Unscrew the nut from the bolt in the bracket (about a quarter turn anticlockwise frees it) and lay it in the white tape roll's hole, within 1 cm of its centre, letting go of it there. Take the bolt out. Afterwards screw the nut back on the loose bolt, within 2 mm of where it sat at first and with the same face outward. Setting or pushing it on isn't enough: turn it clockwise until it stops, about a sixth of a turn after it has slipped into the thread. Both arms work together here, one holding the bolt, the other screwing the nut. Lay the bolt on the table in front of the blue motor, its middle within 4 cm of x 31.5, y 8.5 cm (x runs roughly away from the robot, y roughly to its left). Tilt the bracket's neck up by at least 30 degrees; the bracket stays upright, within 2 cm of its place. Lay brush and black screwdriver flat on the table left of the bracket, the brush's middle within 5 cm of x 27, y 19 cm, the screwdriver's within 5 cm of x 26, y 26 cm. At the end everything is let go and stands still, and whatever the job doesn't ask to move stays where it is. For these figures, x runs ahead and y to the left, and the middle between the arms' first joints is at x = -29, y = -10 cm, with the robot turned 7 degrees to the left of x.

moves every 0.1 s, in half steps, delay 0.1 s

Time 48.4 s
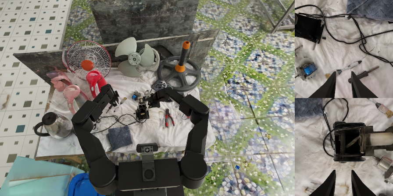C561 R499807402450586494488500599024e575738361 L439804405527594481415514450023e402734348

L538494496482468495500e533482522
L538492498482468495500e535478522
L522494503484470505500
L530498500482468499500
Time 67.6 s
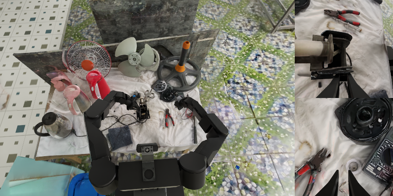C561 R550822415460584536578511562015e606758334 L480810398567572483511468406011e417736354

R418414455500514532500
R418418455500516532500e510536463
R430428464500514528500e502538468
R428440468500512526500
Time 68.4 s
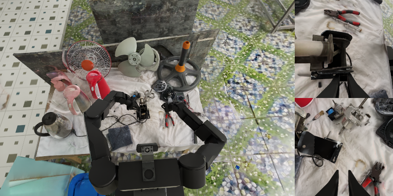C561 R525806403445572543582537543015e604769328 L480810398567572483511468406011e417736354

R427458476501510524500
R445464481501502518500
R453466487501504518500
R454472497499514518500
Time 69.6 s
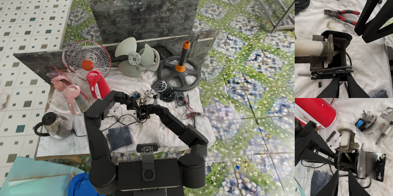C561 R492801399435558549575558530015e583784330 L480810398567572483511468406011e417736354

R493514518
R493506516
R501500514
R505500514
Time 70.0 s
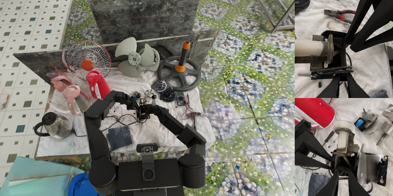C561 R490804400435558549575559530015e581785330 L480810398567572483511468406011e417736354

R503500514
R501504512
R503502512
R505502510
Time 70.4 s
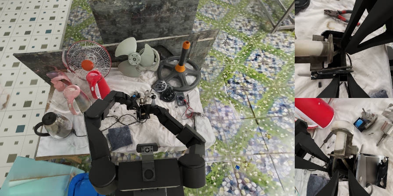C561 R489805401435558549575558530015e580785331 L480810398567572483511468406011e417736354

R505504510
R507504510
R508504508
R508504508
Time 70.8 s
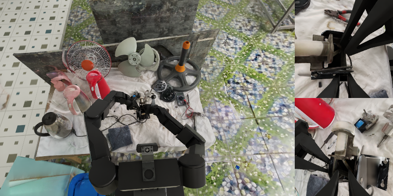C561 R489805401435557550575558531015e580785331 L480810399567572483511468406011e417736354

R508502508
R508502508
R508500508
R508502506
R508502506
R508502506
R508502506
R508502506
R508502506
R508502506
R508502504
R508502506
R508502506 L498498500
R508502506 L494498500
R508504506 L484500499
R508502506 L474500496
R508504504 L460502496
R512504505 L448502495
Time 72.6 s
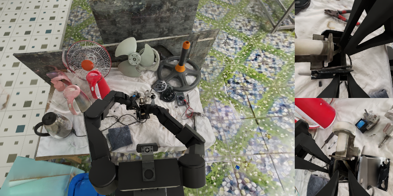C561 R488805401434557549575559532015e579786331 L479810398567572483511468406011e416736354

R514504505 L436502496
R508498502 L432500496
R508498502 L438500496
R508500500 L442502497
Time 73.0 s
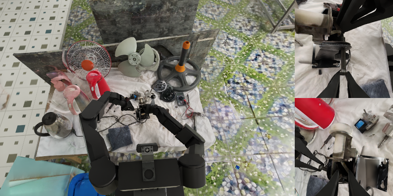C561 R488806402435557550575559531014e579786331 L469810396567572482510467406011e411735352

R508498500 L456488497
R508498500 L466472502
R506486500 L478462503
R504476498 L486458503
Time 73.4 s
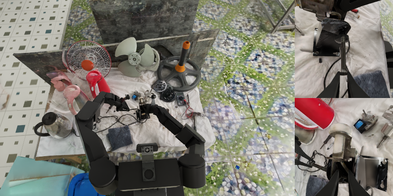C561 R489806402435558550575558530014e580785331 L461808395567572482512467406011e406734350

R510462495500500500500 L494474502e484490493
R515450489500500502500 L494488502e490500493
R537446488496506500500 L502492502
R553450491492512498500
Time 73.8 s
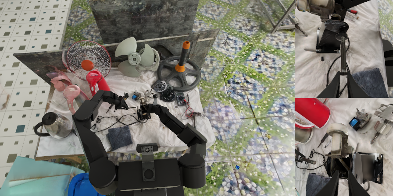C561 R495804401439563549579557524014e583784331 L460804396566573483511468406011e404731349

R536454494498508500500
R530460498494510498500
R540472500484516495500
R528468508494510498500
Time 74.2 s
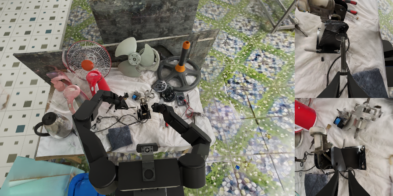C561 R507802400450572548584553508014e588781331 L460804396566573483511468406011e404731349

R531476514494510498500e504490508
R539488510484516493500e501486512
R527484516492514496500
R531488524494512496500
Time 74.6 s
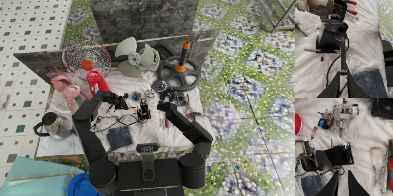C561 R518801402460580545587548491014e590777333 L460804396566573483511468406011e404732349

R545504521484518491500
R539502520488514491500
R537500524490512491500
R539516518482516491500
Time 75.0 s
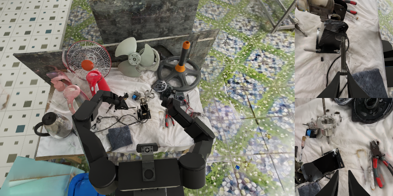C561 R528802405470587540587542475014e592772336 L460804396566573483511468406011e404732349

R529510518488512491500
R533510522488512491500
R539520522483516489500
R531516522486514491500
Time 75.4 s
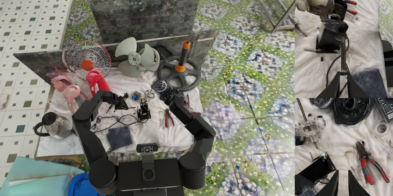C561 R538807409481593532586531459014e592768339 L460804396566573483511468406011e404732349

R529518524486514491500
R535528522481516489500
R523522521486512491500
R517526521486512491500
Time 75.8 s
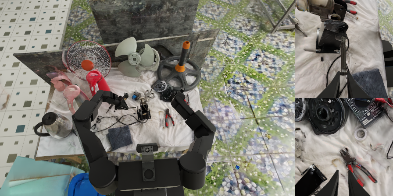C561 R550812413492597523581519444014e591763343 L460804396566573483511468406011e404732349

R513538519481514491500
R501530520486510493500
R495536518488510495500
R495550518484510493500
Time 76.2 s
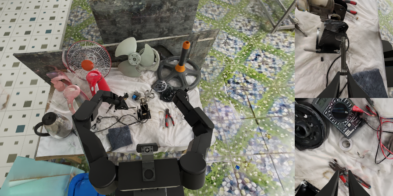C561 R557817415500599513575509434014e588760347 L460804396566573483511468406011e404732349

R491550518484508493500
R485546513492504498500
R481544511496500500500
R474546504
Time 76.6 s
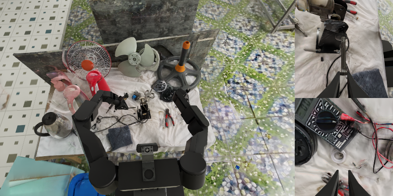C561 R562827418507600506570499429014e581761350 L460804396566573483511468406011e404732349

R466538504
R460532502498498506500
R460532498498496506500
R456528497498494506500
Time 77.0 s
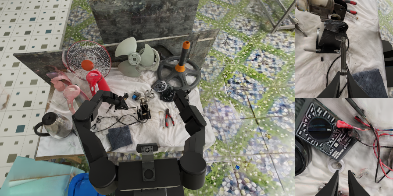C561 R564833419508600504569498428014e577762351 L460804396566573483511468406011e404732349

R456522495500494506500
R456520497500496506500
R454522497500494508500
R452520499500494508500
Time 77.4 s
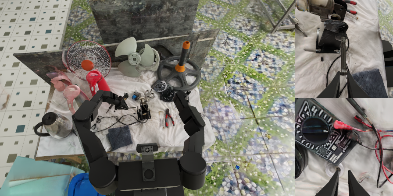C561 R565836419508600504569498427014e576763351 L460804396566573483511468406011e404732349

R454518497500494506500
R454518497500494506500
R454514499500494506500
R452510499500494506500
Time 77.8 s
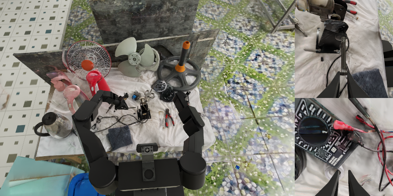C561 R565838419508600504569498427014e575763351 L460804396566573483511468406011e404732349

R452508499500494506500
R454506501500494506500
R454506501500494506500
R454504501502494506500
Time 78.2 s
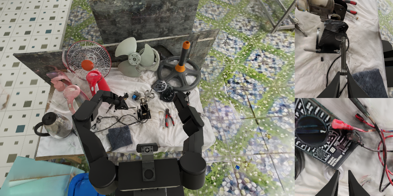C561 R564838419508600504569497427014e574764351 L460804396566573483511468406011e404732349

R462502502502494506500
R480502499
R492500500
R492500502
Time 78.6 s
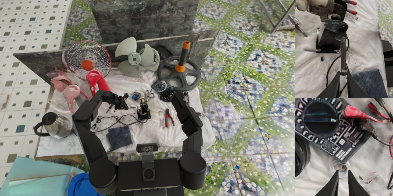C561 R560839419506600504570499429014e573764351 L460804396566573483511468406011e404732349

R494500500
R494500500
hold
hold
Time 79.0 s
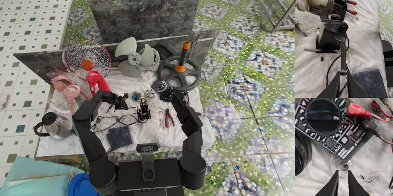C561 R559839419505600504570500429014e573764351 L460804396566573483511468406011e404732349

hold
R500500500498496500485
R500502498498492502485
R504502498498488500500
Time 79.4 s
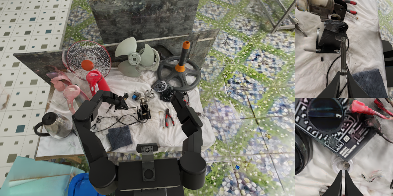C561 R558839419503600504572500430002e573764351 L460804396566573483511468406011e404732349

R508502496496482500500
R514502495496480500500
R522502495496482498500
R534504496498490496500
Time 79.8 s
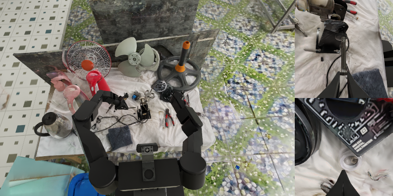C561 R554839418498600502580502440000e573764351 L460804396566573483511468406011e404732349

R534506496498494494500
R530510496498498494500
R532514496498500494500
R530514496
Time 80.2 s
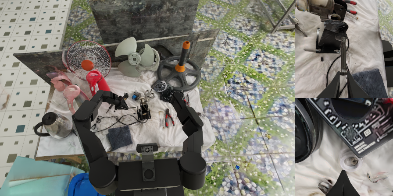C561 R554840419498600502583503445000e574764351 L460804396566573483511468406011e404732349

R526512494
R522508495
R520506495
R520506495
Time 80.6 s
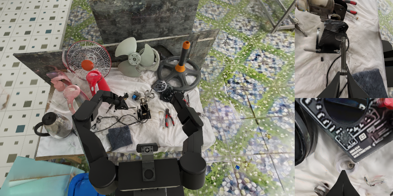C561 R556841418499600501583502444000e574764351 L460804396566573483511468406011e404732349

R518504497
R518504497
R516504497
R512502499
R510500499
R510500501
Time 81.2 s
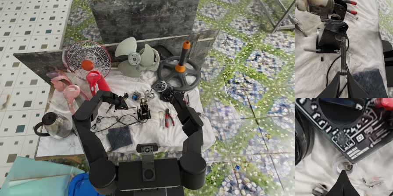C561 R557842418499600501583501444000e574764351 L460804396566573483511468406011e404732349

R508500500
R508498500
R506498500
R504498500
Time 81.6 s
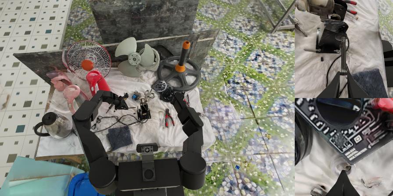C561 R557842418500600501583500444000e574764351 L460804396566573483511468406011e404732349

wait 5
R500500500
R502502500
R504504498
R502506496
R502506496
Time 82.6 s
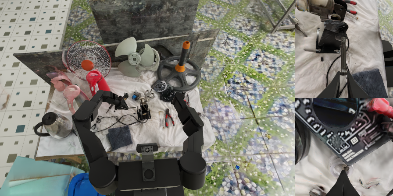C561 R558842417500600501583500444000e574764351 L460804396566573483511468406011e404732349

R502506498
R500508500
R500508500
R500508498
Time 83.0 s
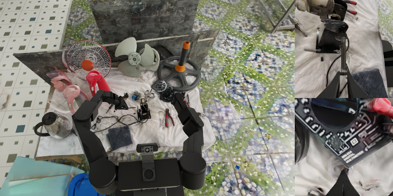C561 R559843418501600501583500444000e574764351 L460804396566573483511468406011e404732349

R496506498
R494504498
R492504498
R492504500
R492504500
